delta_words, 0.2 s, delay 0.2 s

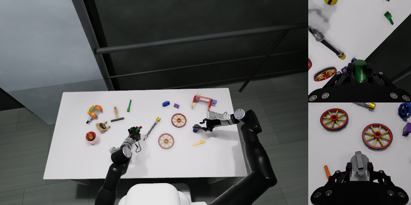R 299 1167 441, -70 71 8, 11 -1 99, 27. L -104 1133 400, 21 65 73, -59 -52 62, 20. Camera 1277, 0 89 46, 100 0 0

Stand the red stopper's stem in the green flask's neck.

R left 7 down 5 away 1 cw 1 open 1 L right 0 tipaway 0 close 16
